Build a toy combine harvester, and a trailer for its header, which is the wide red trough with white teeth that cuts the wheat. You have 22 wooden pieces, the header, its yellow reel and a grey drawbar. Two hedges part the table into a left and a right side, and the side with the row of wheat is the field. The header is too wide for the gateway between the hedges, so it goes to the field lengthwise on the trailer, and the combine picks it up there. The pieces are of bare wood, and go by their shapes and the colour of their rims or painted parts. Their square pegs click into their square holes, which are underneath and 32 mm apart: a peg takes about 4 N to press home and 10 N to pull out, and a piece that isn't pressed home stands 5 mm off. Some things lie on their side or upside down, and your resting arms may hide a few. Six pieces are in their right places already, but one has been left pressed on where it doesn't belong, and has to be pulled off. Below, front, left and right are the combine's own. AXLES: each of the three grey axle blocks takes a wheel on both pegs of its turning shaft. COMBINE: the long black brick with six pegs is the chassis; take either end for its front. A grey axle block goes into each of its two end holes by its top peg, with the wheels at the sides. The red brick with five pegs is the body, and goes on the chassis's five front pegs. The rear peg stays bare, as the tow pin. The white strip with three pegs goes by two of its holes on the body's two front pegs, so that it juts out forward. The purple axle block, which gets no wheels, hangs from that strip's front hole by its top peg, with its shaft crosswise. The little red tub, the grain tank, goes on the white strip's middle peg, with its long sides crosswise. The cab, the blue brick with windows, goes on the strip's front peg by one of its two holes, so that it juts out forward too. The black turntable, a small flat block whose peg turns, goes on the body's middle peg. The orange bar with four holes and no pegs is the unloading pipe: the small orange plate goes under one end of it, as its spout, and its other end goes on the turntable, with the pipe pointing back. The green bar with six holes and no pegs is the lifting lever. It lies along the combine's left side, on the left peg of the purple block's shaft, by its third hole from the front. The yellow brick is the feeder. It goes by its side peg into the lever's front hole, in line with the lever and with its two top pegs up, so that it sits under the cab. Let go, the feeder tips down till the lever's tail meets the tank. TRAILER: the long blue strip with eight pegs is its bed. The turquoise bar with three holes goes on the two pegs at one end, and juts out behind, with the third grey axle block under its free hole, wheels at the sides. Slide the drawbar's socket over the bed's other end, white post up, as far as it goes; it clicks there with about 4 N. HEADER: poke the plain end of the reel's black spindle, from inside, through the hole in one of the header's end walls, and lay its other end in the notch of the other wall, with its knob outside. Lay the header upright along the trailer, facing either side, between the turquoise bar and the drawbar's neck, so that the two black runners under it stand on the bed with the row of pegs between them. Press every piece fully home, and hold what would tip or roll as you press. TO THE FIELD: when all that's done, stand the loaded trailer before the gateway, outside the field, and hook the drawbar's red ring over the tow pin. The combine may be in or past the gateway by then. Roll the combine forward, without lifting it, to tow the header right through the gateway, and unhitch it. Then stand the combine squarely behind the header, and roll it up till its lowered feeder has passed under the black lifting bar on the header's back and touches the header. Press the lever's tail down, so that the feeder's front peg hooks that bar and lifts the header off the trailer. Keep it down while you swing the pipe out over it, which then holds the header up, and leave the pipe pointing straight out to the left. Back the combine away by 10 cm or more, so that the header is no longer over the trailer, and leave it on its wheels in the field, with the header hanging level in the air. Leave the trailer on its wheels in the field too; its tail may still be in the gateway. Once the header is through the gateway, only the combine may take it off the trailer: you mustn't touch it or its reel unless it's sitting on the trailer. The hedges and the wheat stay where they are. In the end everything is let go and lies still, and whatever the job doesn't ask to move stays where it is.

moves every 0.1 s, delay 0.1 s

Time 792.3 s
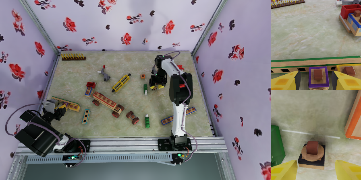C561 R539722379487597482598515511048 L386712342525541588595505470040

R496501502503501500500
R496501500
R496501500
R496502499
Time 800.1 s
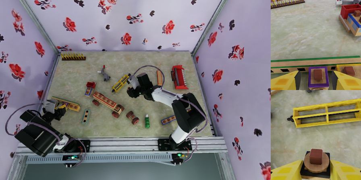C561 R491711367438567540562511577032 L386713342525541588595505470040

R466490493528486520490
R471495494525488518490
R475500497522490516490
R481505500517493512490
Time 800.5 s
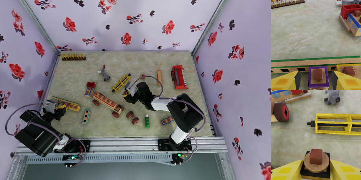C561 R486714362427553543553504585032 L386713342525541588595505470040

R485504502513495510490
R487501505511496509490
R489498505509497508490
R492501502505497505490
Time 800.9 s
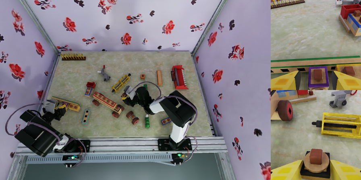C561 R483718361423545545550500586032 L386713342525541588595505470040

R494502500503497503490
R496506498501497502490
R497509497499497501490
R498511496498497500490
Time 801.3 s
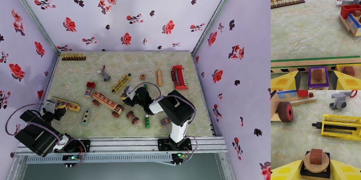C561 R483718361422544545550499587032 L386713342525541588595505470040

R498512496498498499490
R498512497498498499490
R498512497498498499490
R499512498
R499511498
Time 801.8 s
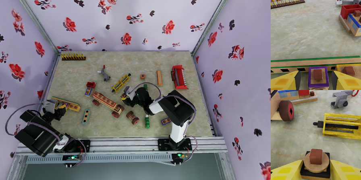C561 R483718361422544544549500587032 L386713342525541588595505470040

R498511498
R498511498
R498511498
R498511498
R498511498
R498509499
R498503500
R498497501
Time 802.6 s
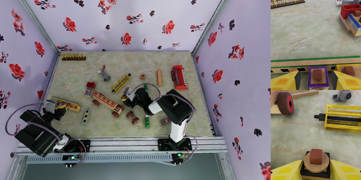C561 R483722360423548542549501587032 L386713342525541588595505470040

R498495502502499502490
R498495502502499502490
R498495502
R498495502
R498495503
R498495502
R498495503
R498495503
R499499503
R499503503
R499503503
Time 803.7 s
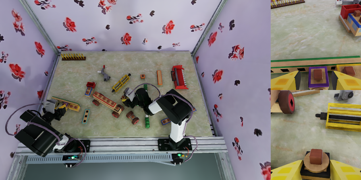C561 R483722359423548542548501588032 L386713342525541588595505470040

R499502504503499502490
R499500504504499502490
R499501505504499502490
R500501505504499502490
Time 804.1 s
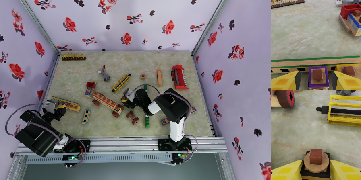C561 R483725359423548541547501588032 L386713342525541588595505470040

R500502505503499502490
R501502504
R501502503
R501502502
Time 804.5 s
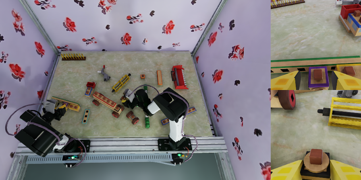C561 R482725359421546541546500589032 L386713342525541588595505470040

R501502502
R502502502
R502502503
R502502503
R502502502
R502502503
R502502502
R502502502
R502502502
R502502503
R501501501 L502489498499501499500
R500499499 L503479497497502498500
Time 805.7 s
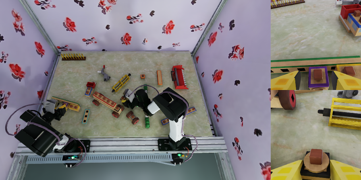C561 R482725359421546541546500589032 L386713342526541588595505470040

R500499499500500500518 L509466502493506497500
R501500500500501500518 L514457508489509496500
R502500501500501500516 L515470506489507496500
R505493499 L524480504484507494518
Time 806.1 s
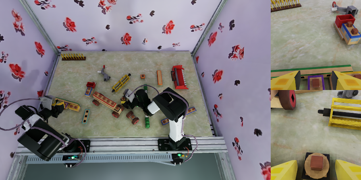C561 R482725359421546541546500589048 L387703344532544584593501464040

R508486497 L528486504479507493518
R513477496 L533481510476509495510
R515466496 L533480512475509497500
R514466510497505499500 L534488510472507498500
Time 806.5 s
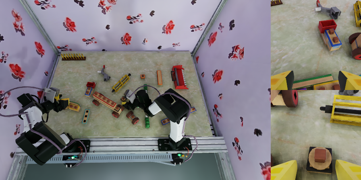C561 R484723357421547540545500589049 L397696348544554571588491453058

R516473524492509496500 L535493508470505500500
R514485536487513493509 L536495507471504503500
R512489543484516493509 L535495507473502506500
R511493533486514494505 L523497504479500506500
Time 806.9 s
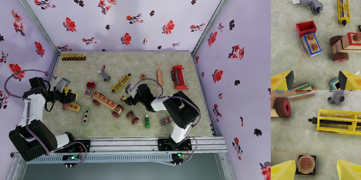C561 R486716364425551542550503586055 L411692353553569549581478445058

R513499530486515493500 L523498504481498508500
R516506528484516492500 L526499506482499510500
R515506530485516492500 L528497508485500511500
R517504531486517492500 L530498508487500512500
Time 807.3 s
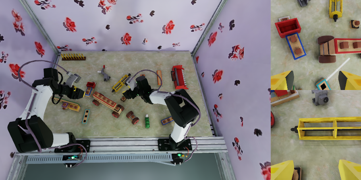C561 R487713373432559543559509580057 L423692355551580532579472445058

R519504530486518492500 L529499507488498514500
R520504529486518492500 L531499508489499515500
R522503529486518491500 L533500508492499515500
R523502527486518491500 L532502508494497515500
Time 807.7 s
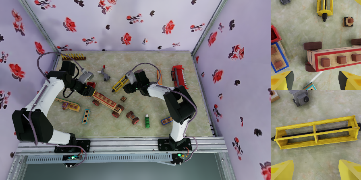C561 R489713382443569544570514570057 L438692357543589518578474443058

R524502526486518491500 L532503507496497515500
R526502523486518491500 L533504507498497515500
R528503521486518491500 L533504507500497514500
R529503519486518490500 L532505506501496514500
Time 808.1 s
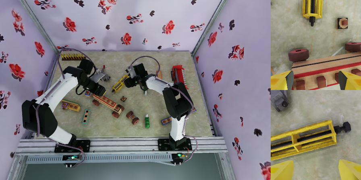C561 R493712390453577543579516559057 L452695357533594511578480441058

R530502517486518490500 L533506506503496513500
R531501516486518490500 L533508506504496512500
R532501514486518490500 L533509506505496511500
R534502512487518489500 L533512507507496510500
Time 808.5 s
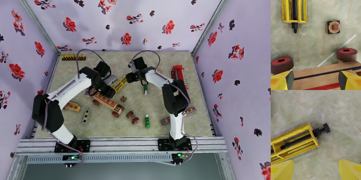C561 R497711396462583541586515548057 L463699355524597509578486440058

R535502510487518489500 L534514508508497509500
R536502508487518489500 L534515510510497507500
R530503504489514491500 L524507514510496504500
R531503502489514490500 L518509516510496503500
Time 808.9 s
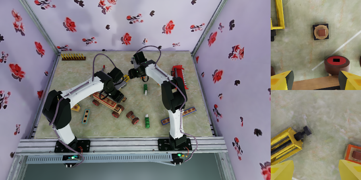C561 R503711401473589537592513536057 L474706352516598508578493438058

R530503500490514490500 L515510517510496502500
R530502502490514490500 L515514516509497502500
R530502501491513491500 L514516513507498502500
R528501501492512492500 L511514510506498502500
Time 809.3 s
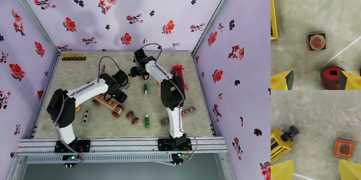C561 R507711402482593532596510526057 L479710353515598513579496439058

R526504499493511492500 L506510510506498502500
R524505499493510492500 L504506509506498502500
R523506500494510493500 L502504509506498502500
R524506501494510493500 L502504509505498502500
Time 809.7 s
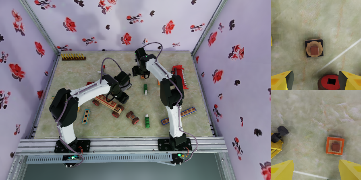C561 R510712403486595529597507521057 L480712354515598514579496439058

R524505501495510493500 L502505508505498502500
R524505501495509493500 L502504508505498502500
R521503500496508494500 L501504507505498502500
R518501500496507494500 L501504507504498503500
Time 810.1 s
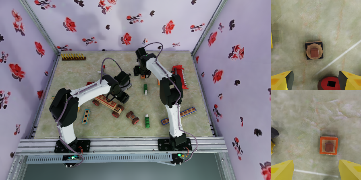C561 R513714403491596527598505517057 L481712355516597515579496439058

R516500499497506495500 L500504506504498503500
R515500500498506495500 L501504506504499503500
R515500499498505496500 L501503506504499503500
R515500498497505496500 L501503506504499503500
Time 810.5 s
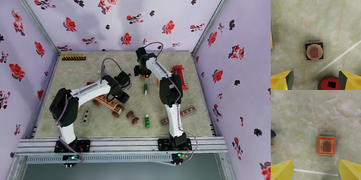C561 R514714404491596526599504516057 L481712355516598515579496439058

R514500498497505496500 L500503506504499503500
R514500498497505496500 L500503506504499503500
R514500499498505496500 L500503506504499503500
R514500499498505496500 L500503506504499503500
R514500500498505496500 L500503506504499503500
R514500500498505496500 L501502506504499502500
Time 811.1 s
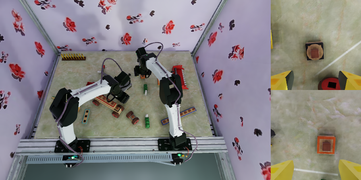C561 R514714403492596526599504516057 L480712355515598516579498439058

R514500500498505496500 L501501505503499501500
R514500500498505496500 L501500504
R514500499498505496500 L500500503
R512500500498505496500 L500500502
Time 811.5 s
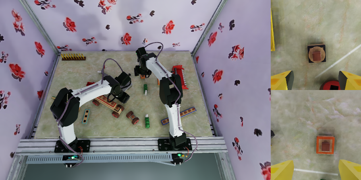C561 R514714404493596526599504515057 L481713356514597518580500439058

R509500499499503497500
R505500499499502498500
R505500498
R504500498
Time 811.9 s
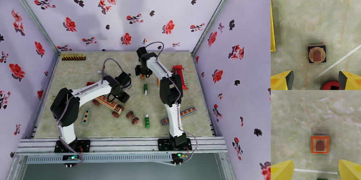C561 R516714404495597525599502513057 L481713356514597519580500440058

R504500499
R504500499
R504500499
R504500499
R504500499
R504500499
R504500499
R503500500
R502500500
hold
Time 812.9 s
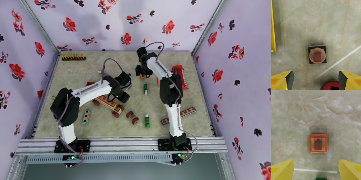C561 R517714403496597525599501512057 L481713356514597519580501440058

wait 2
L502508501500498500500
L503516502500496499500
L504522503500495499500
L505522503501495499500
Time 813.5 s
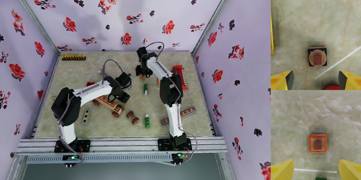C561 R517714403496597525599501512057 L481716357513597519581500442058

L506516504502496499500
L506509504502497498500
L506506504
L504507503
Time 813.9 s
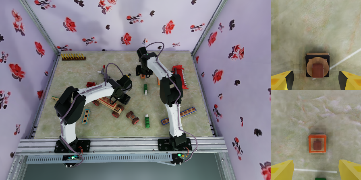C561 R517714403496597525599501512057 L482722357513597520584500445058

L503509502
L502509501
L502508502
L503507502
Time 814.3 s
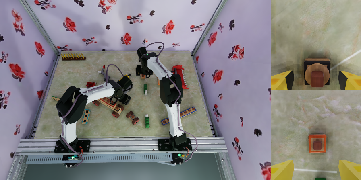C561 R517714403496597525599501512057 L482724358513597520584500445058

L502505502
L501503501
hold
hold
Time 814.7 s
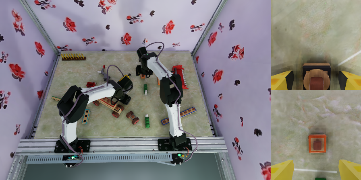C561 R517714403496597525599501512057 L483726358513597520584500446058

hold
L500501500500500501460
L500501500500500501460
L500500500500500500462
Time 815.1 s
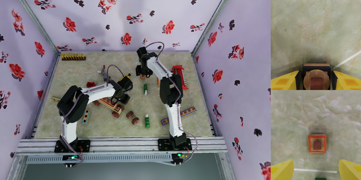C561 R517714403496597525599501512057 L483726358513597520584500446031

L500500500500500500471
L500500500500500500471
L500500500500500500471
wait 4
L500493499
L500486500
L497473499500505501490
L494461499499509502490
